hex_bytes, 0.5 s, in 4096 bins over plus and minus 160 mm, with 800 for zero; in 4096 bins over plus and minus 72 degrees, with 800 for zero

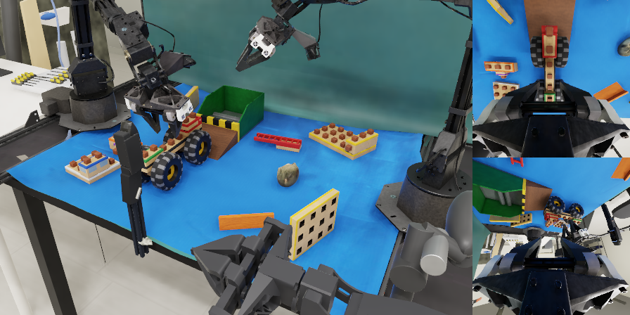R 14 296 929, -63 78 0, -8 -6 -99, 43. L -161 427 849, 15 96 25, 88 -1 -48, 47. Camera 546, 0 51 86, 100 0 0

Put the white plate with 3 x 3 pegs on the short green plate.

80080080080080080049279165977977E7F59D6021
